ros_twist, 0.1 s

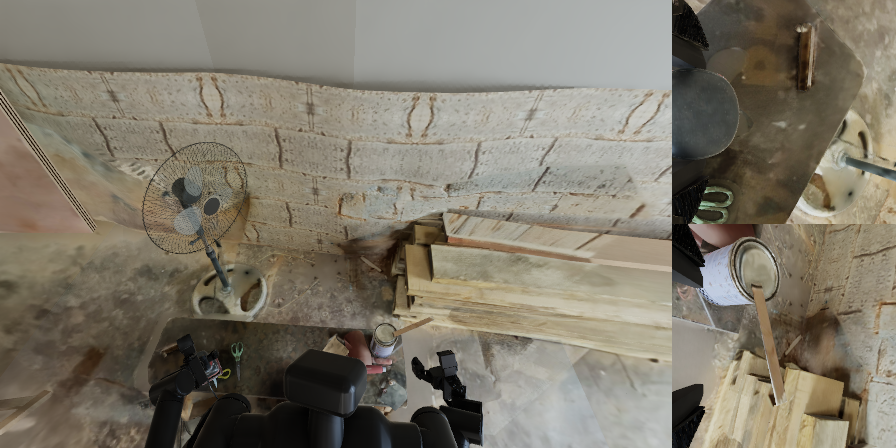R 375 -344 217, 79 20 -58, 25 -97 2, 82. L 330 565 123, 44 34 -83, 60 -80 -1, 71. Camera -101 -29 1443, 68 4 -73, 6 -100 0

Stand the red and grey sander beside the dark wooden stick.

right_twist: {linear: {x: 0.000, y: 0.000, z: 0.000}, angular: {x: 0.00, y: 0.00, z: 0.00}}
right_gripper: {position: 0.082}
left_twist: {linear: {x: -0.018, y: 0.162, z: -0.007}, angular: {x: -0.01, y: 0.03, z: 0.10}}
left_gripper: {position: 0.030}
